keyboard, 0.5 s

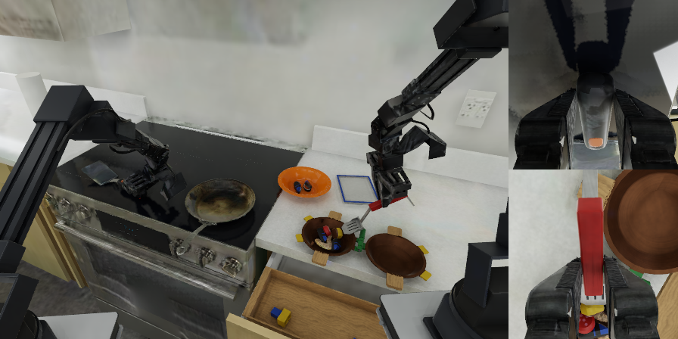R 314 462 572, 25 97 2, 3 1 -100, 16. L -357 572 754, -44 87 24, -53 -4 -85, 28. Camera 596, 0 54 84, 100 0 0

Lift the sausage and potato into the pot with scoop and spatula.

R> d3 r12 w4 e1 j1 x16 L> a1 z15
